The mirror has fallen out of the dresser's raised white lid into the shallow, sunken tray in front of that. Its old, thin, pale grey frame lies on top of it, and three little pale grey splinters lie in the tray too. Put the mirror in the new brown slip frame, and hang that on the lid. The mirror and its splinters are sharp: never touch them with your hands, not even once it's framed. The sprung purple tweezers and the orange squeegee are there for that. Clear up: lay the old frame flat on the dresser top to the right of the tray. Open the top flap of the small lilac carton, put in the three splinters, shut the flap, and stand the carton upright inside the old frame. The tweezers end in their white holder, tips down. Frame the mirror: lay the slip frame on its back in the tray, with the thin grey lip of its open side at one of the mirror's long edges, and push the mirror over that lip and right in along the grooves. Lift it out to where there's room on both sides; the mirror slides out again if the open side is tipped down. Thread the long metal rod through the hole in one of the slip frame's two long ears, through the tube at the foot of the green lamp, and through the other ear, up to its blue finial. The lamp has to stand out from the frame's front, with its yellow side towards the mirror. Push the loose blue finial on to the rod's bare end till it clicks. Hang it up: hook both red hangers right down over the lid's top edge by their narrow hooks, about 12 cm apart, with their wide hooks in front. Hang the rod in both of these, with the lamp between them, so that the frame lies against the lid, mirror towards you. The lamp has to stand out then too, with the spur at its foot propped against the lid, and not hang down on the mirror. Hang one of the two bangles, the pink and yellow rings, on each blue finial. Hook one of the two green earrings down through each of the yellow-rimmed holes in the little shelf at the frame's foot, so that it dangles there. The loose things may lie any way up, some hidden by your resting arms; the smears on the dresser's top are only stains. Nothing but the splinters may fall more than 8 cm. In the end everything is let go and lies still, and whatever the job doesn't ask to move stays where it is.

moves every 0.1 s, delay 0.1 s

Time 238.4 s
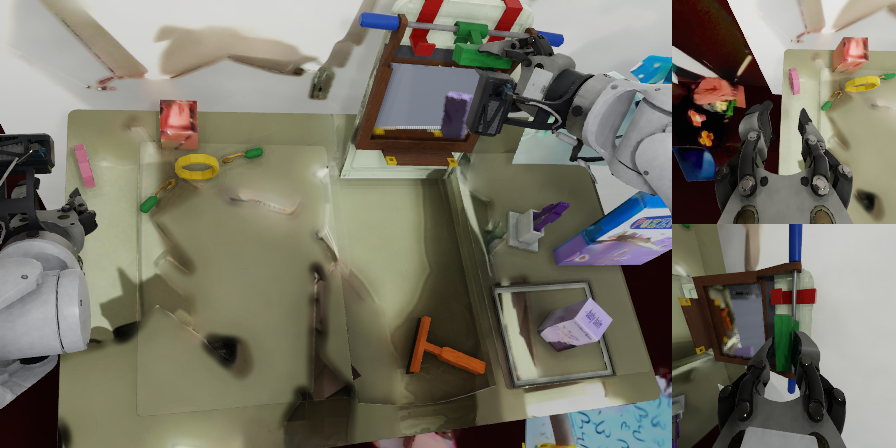C564 R583640374448549570495416554023e667608267 L454682329486564575598500519034e424600228

R501519493507500501490
R502519493509501500490
R502516495510501500490
R501515496511500501490
R501513497512500501490
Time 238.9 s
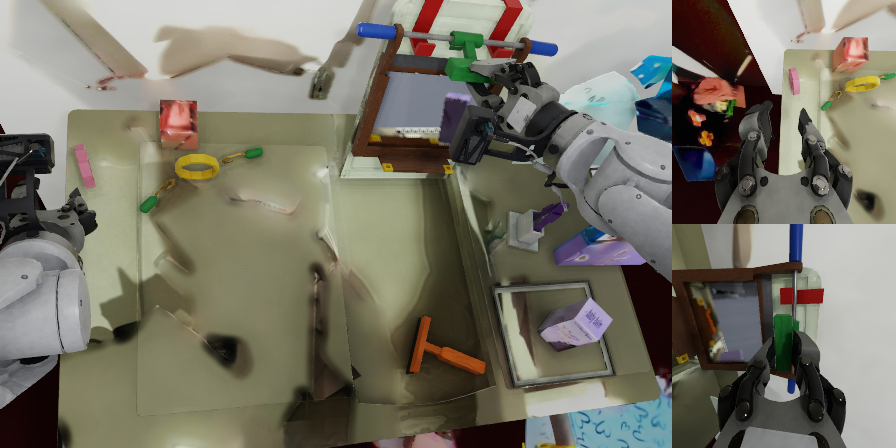C564 R583645373447533578498407537023e668612264 L454682329486564575598500519034e424600228

R502514497512500501490
R502513497512501501490
R501513498512501501490
R500513497512500501490e494518497
R500514498512500501490e493519497
